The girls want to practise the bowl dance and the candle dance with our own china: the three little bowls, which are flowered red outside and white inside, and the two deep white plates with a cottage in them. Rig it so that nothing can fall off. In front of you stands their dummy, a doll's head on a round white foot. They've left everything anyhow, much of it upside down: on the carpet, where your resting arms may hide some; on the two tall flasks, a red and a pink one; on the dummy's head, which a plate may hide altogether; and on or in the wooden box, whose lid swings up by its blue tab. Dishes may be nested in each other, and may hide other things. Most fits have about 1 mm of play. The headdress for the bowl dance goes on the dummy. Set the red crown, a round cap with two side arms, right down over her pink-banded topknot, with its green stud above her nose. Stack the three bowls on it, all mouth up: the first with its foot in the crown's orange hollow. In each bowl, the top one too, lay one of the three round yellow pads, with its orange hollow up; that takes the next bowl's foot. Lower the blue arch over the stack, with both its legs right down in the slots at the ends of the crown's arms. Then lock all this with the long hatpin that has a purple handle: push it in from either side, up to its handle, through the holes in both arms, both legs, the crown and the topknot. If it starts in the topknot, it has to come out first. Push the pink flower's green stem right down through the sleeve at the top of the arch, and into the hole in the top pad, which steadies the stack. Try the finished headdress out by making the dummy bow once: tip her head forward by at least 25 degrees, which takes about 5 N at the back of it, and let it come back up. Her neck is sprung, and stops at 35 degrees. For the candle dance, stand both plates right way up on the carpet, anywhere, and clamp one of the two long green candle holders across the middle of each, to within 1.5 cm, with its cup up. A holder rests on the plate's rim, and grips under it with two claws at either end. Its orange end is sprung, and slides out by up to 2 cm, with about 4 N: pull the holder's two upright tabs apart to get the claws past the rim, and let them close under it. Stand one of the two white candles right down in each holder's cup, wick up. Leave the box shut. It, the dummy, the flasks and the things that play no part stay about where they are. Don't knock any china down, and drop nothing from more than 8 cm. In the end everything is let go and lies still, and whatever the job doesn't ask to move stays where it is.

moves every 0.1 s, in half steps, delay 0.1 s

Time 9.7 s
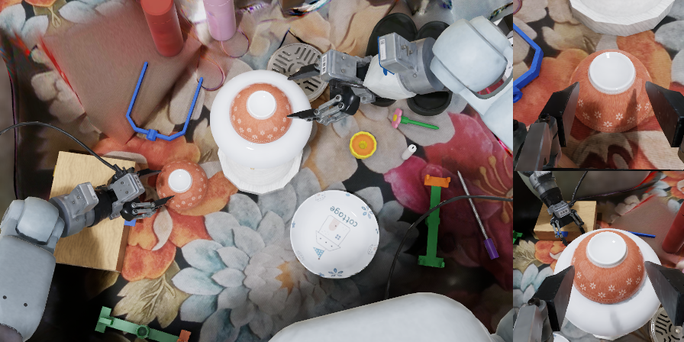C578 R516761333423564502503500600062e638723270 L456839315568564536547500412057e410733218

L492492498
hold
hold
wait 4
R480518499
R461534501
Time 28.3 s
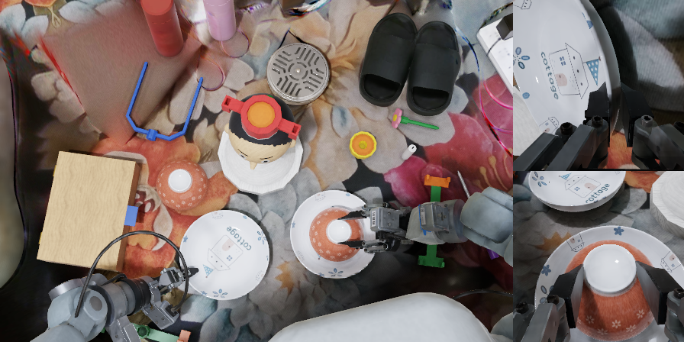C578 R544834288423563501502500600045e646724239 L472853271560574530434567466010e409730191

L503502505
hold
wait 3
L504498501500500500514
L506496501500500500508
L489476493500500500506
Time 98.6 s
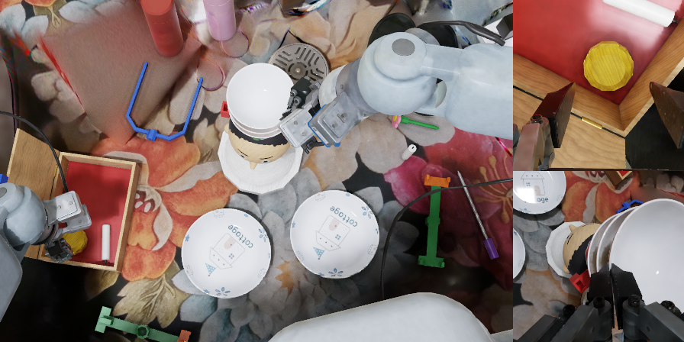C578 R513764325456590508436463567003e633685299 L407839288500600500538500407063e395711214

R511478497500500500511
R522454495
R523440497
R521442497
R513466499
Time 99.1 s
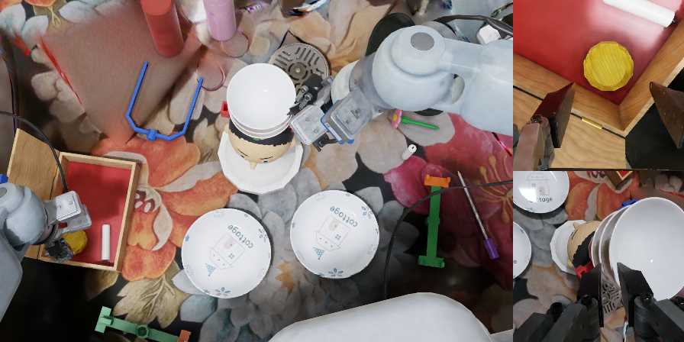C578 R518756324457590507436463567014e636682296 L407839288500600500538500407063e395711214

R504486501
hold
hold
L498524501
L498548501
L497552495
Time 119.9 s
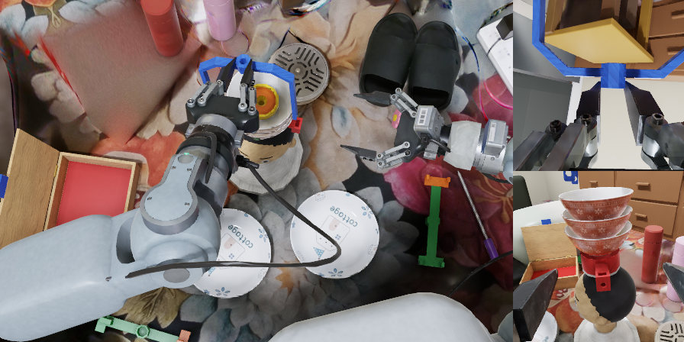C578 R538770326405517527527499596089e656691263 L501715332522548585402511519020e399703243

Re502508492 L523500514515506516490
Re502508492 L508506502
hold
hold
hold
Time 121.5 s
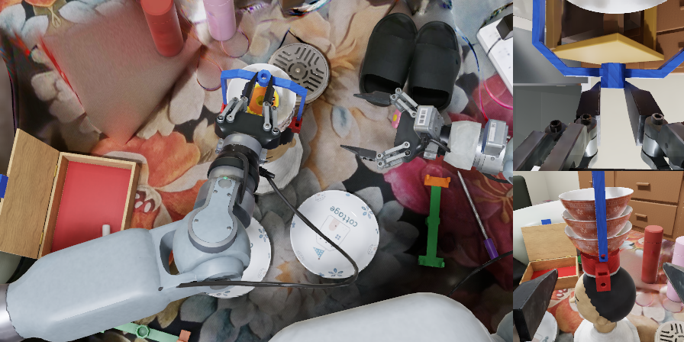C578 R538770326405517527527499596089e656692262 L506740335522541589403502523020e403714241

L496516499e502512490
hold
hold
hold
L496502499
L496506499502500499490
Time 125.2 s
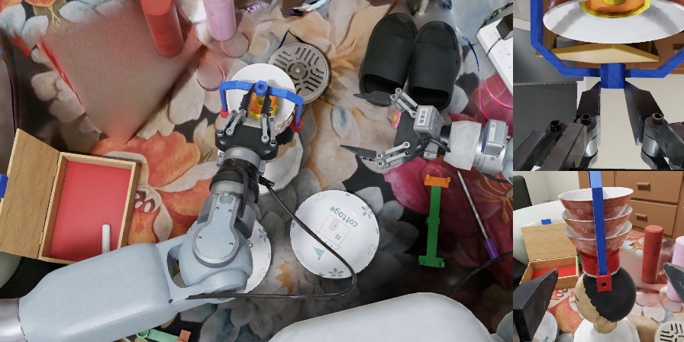C578 R538770326405517527527499596089e656692262 L505748334519536591402503520020e404718236

L500514500
L502514500
L502512500
L500508498
L500506498
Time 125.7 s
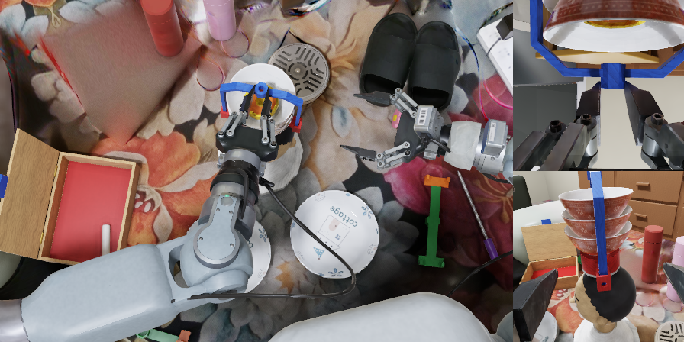C578 R538770326405517527527499596089e656692262 L505751334519536591402503520020e404719236

L500506498
L500506498
L500506498
L500506498
L500506498
L500506498
L500506498
L500504498498500500514
L500504498500500500513
L494494476500500500511
L489482452
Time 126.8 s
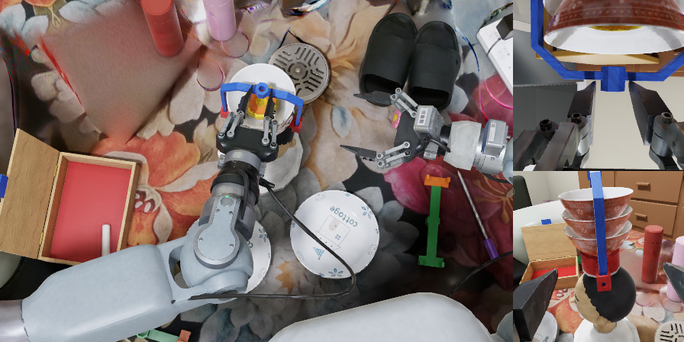C578 R538770326405517527527499596089e656692262 L505751333520536591402503520030e404719235

L491476444
L495474445
L497482468
L501490488
L500492500
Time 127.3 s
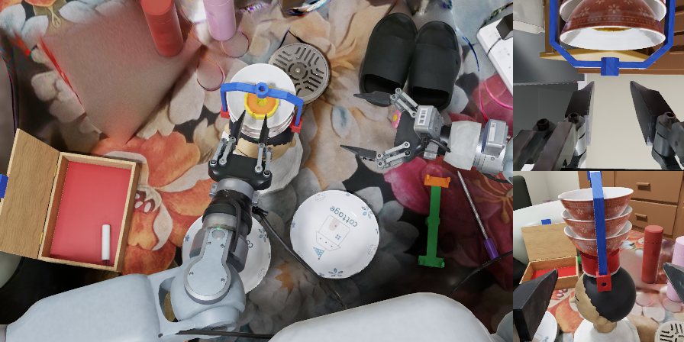C578 R538770326405517527527499596089e656692262 L503748323520537591402503520031e400717229

L500494500
L500494502
L500494502
L500494502
L500494502
L500494500
L500494500
L500496500
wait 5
R502524474511486488500
R504548450522474477500
R508568434531466466500
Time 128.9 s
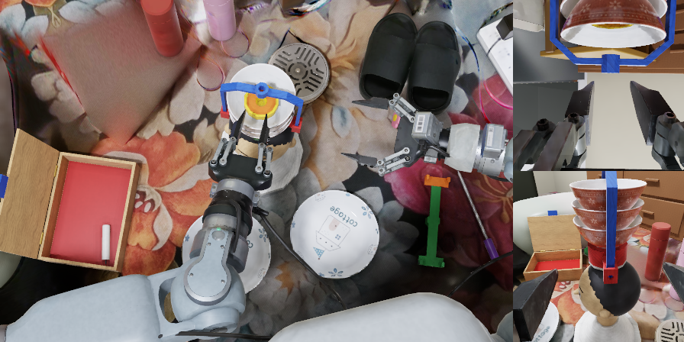C578 R539774322405522521520492598089e656692262 L503747323520536591402503520031e400717229

R508580424536462462500
R520580420535464457500
R528578418534466453500
R544574420534470446500
R553570416532474446500
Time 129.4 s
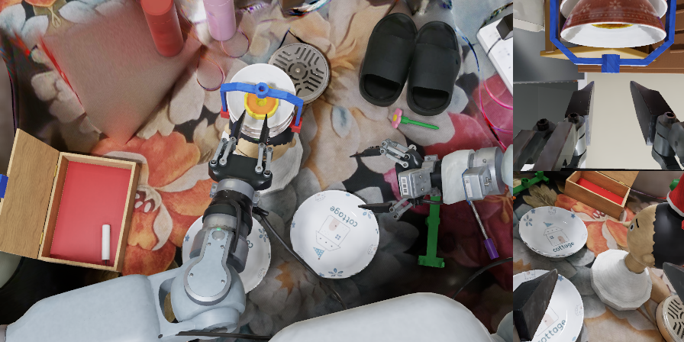C578 R546796304418557503477461589089e657688261 L503747323520536591402503520031e400717229

R569562418530482444500
R579558421526490443500
R588554425526492445500
R592550428528492445500
R601550434531484448500
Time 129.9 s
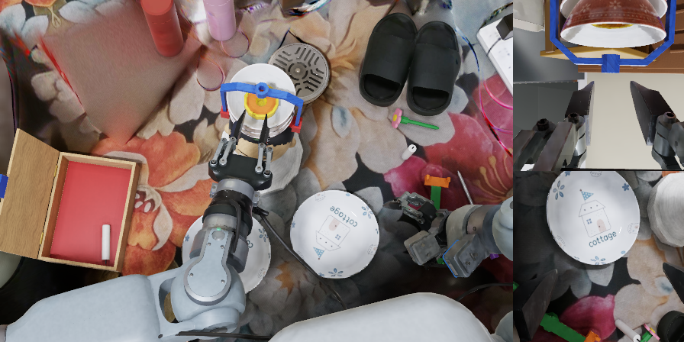C578 R570813288458589517444460572089e660681257 L503747323520536591402503520031e400717229

R600552436532476454500
R606554444533466459485
R611554449533458459485e500530482
R615552460534454463476e501526478
R611550466530450468484
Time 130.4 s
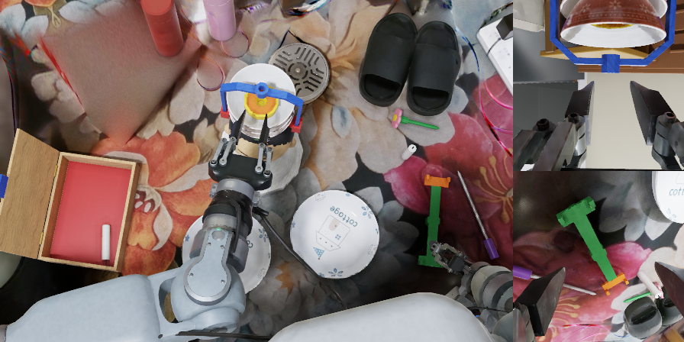C578 R596825278486589542412469536074e660686253 L503747323520536591402503520031e400717229

R614550472530446468479
R615548477532446469486
R621548476533446467477
R630550474533448467483
R591552498522466477489
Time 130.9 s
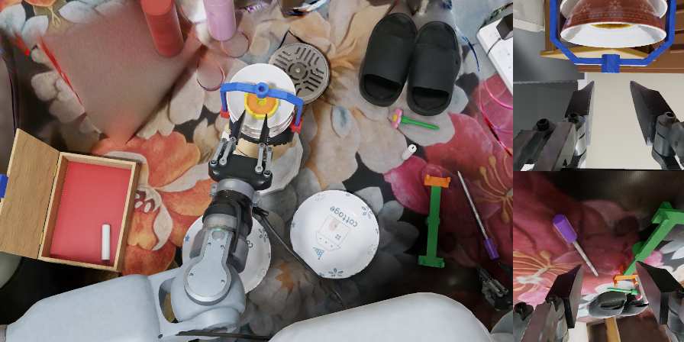C578 R618835273479577561403490479043e661692238 L503747323520536591402503520031e400717229

R563556520510486484500
R520530530506494493500e488530466
R508510516e495510478
R504500499
hold
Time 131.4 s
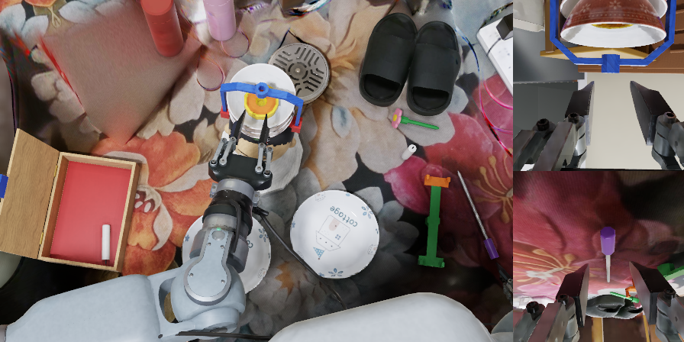C578 R628843275479574564405501468036e658700224 L503747323520536591402503520031e400717229

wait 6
R495524511
R492546523498500500500
R491548535
R494540540e476544471
R494530532e479536468
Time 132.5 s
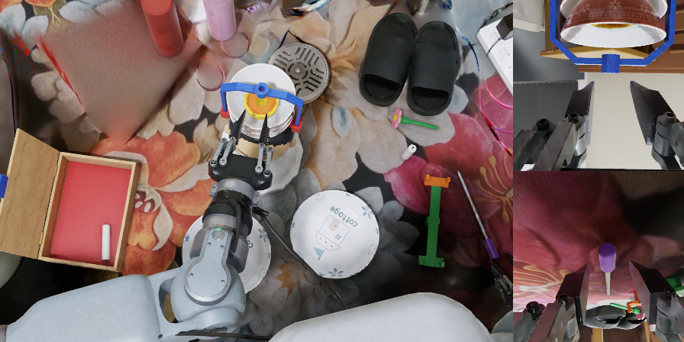C578 R626851279479575563405501468036e656706222 L503747323520536591402503520031e400717229

R502520525
R505510514
R500502508
R499500504500500500463
R500500502500500500463
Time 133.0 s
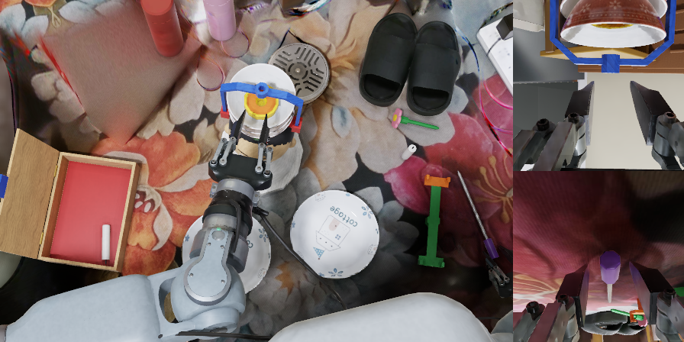C578 R625855282479575563405501468030e653711218 L503747323520536591402503520031e400717229

R499500504500500500475
R499500504500500500485
R499500504500500500485
R501500504500500500485
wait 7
R499470506502496500490
R495438513502492500490
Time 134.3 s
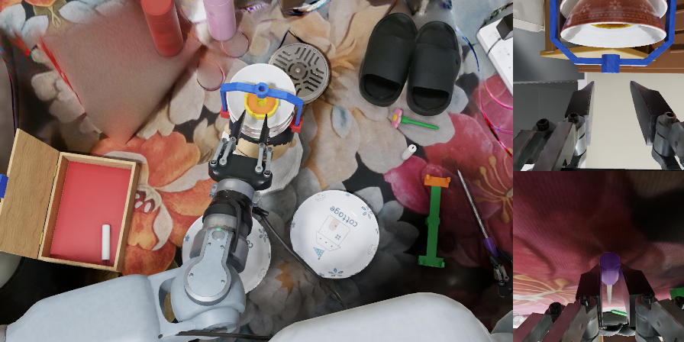C578 R625854283479575563405501467015e654709220 L503747323520536591402503520031e400717229

R487414538501476502490
R471408559501460504490
R471400577501452502490e529410575
R464398578501450502490e519408581
R452400571501452502490
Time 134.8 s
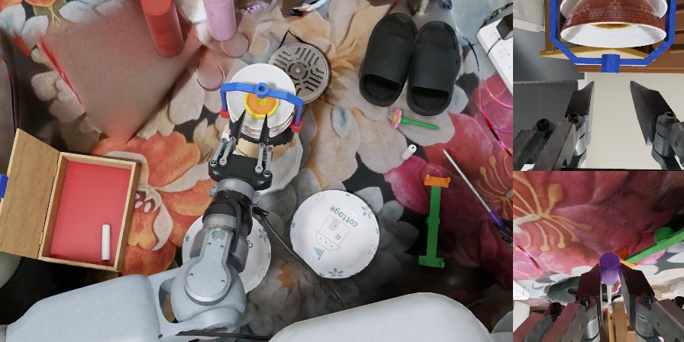C578 R621832296461574554419500441016e661689235 L503747323520536591402503520031e400717229

R438402567501454502490
R415410551501456502490
R403416544501458502490
R391424533501462504490
R387426534503464505490
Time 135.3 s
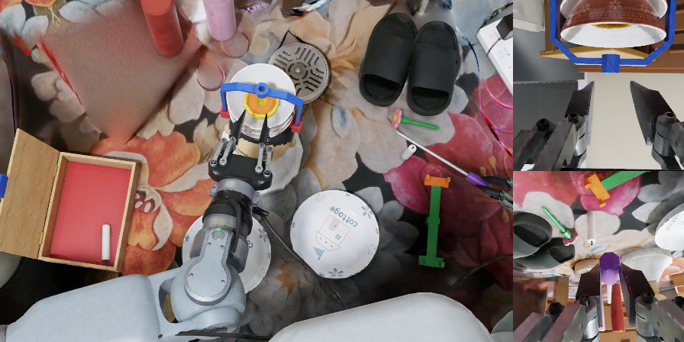C578 R603810311442573536448500415016e660669257 L503747323520536591402503520031e400717229

R384428529501464502490
R387426534501466502490
R397432532503470505490
R413444528503476503490
R427468519501486502490
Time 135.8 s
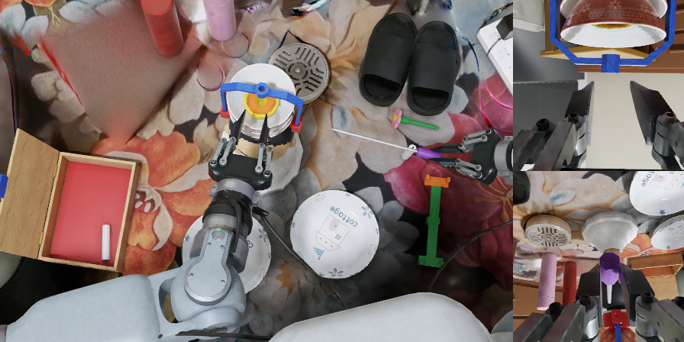C578 R577793319433572518475501403016e658664263 L503747323520536591402503520031e400717229

R433484514501492502490
R461498501
R485500492
R500502492
R499502496
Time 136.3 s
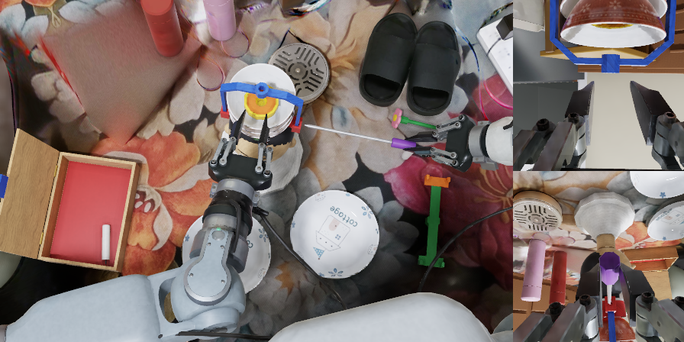C578 R567789321432572515480501402016e656664268 L503747323520536591402503520031e400717229

hold
R499500498
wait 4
R495498495500502500490
R493496494
R489498495
R489500502
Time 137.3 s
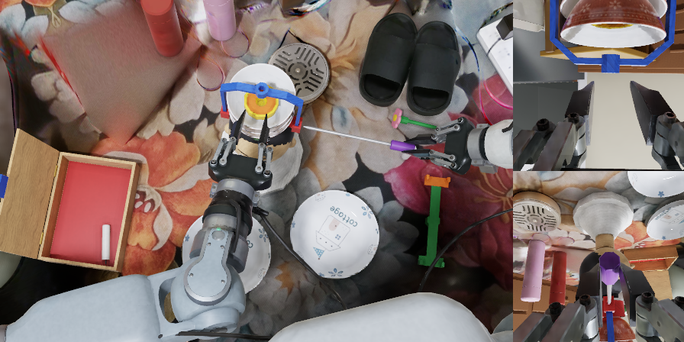C578 R566789320432572515479501402016e656664267 L503747323520536591402503520031e400717229

R488500499
R488500499
R485500501
R485500501
R484500500
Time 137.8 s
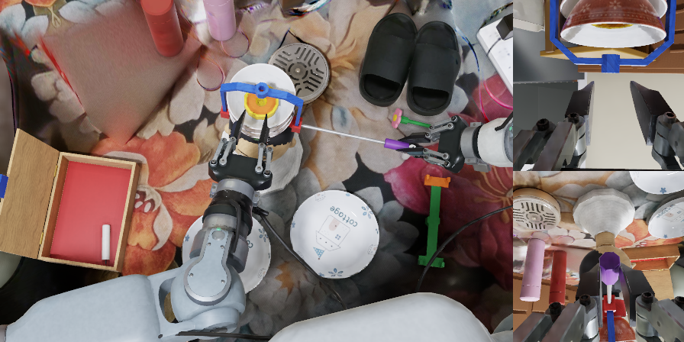C578 R564789321432572515479501402016e654663271 L503747323520536591402503520031e400717229

R483500502
R481500502500500500490
R488500499
R488500499
R485500501
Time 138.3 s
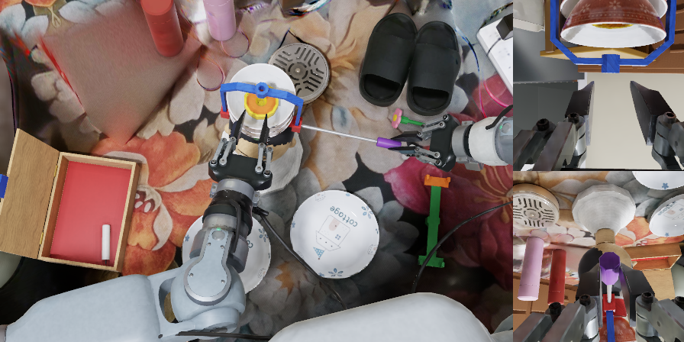C578 R561789322432572516479501402016e652662274 L503747323520536591402503520031e400717229

R483500502
R484500500
R484500500
R484500500
R483500502
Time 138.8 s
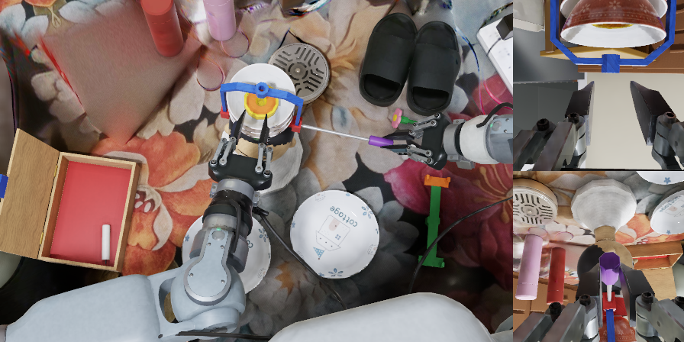C578 R557789322432572516479501402016e650662278 L503747323520536591402503520031e400717229

R485500502
R485500501
R484500500
R483500502
R483500502
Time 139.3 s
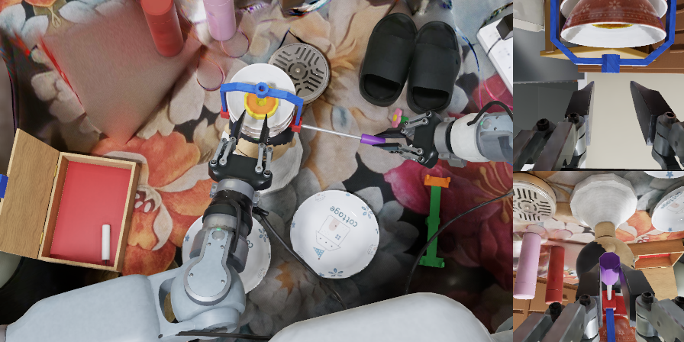C578 R553789323432572516479501402016e648662281 L503747323520536591402503520031e400717229

R483500502
R484500500
R484500500
R484500500
R483500502
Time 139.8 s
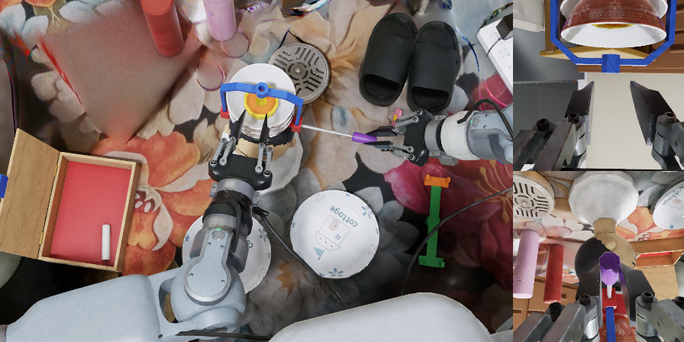C578 R550789324432572516479501402016e646661284 L503747323520536591402503520031e400717229

R483500502
R485500502
R485500501
R484500500
R483500502
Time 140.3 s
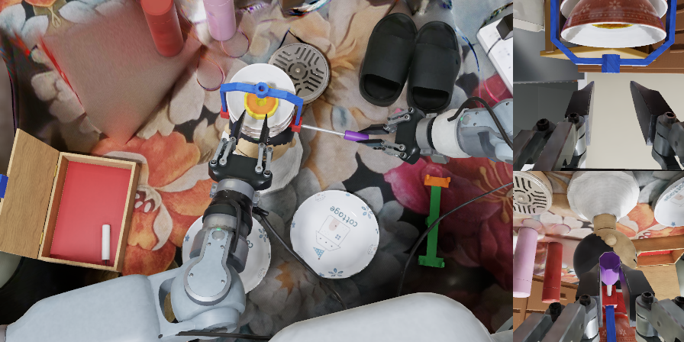C578 R546789325432572516479501402016e644661287 L503747323520536591402503520031e400717229

R483500502
R485502502
R485502501
R485502501
R485500502
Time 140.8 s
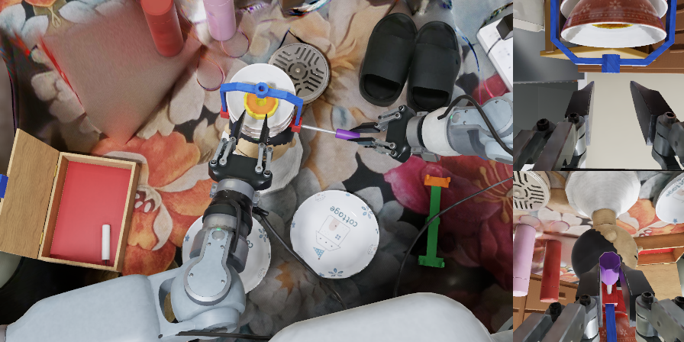C578 R542789326432572516479501402016e641662290 L503747323520536591402503520031e400717229

R483500502
R483502502
R485502501
R485500502
R485500502
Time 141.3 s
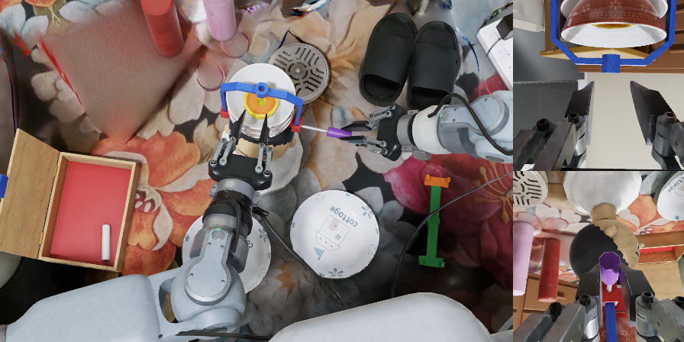C578 R539789326432572515479501402016e639662293 L503747323520536591402503520031e400717229

R485500502
R485502502
R485502502
R485500502
R485500502
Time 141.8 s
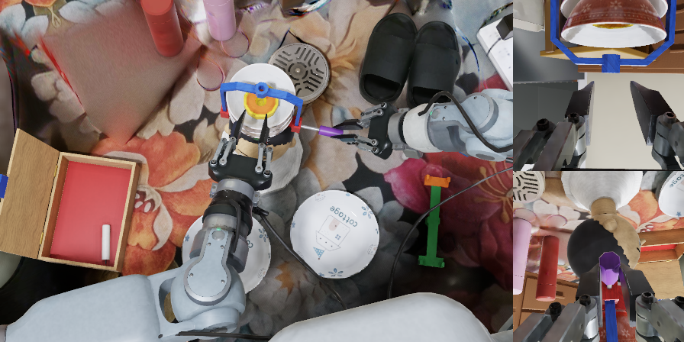C578 R535789327432572515479501402016e636662296 L503747323520536591402503520031e400717229

R485500502
R485502502
R485502502
R485502502
R485500502
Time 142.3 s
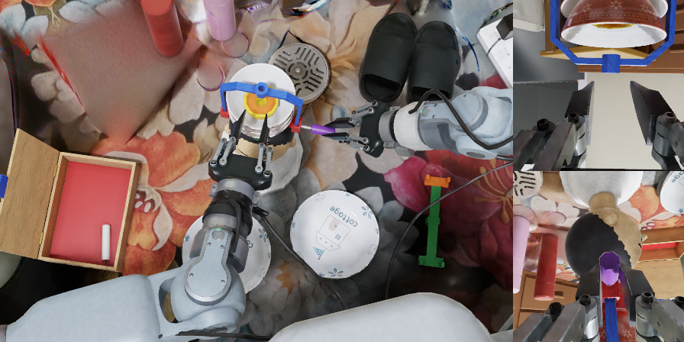C578 R532789328432572515479501402016e634662298 L503747323520536591402503520031e400717229

R485500502
R485500502
R485502502
R489502502
R489502502
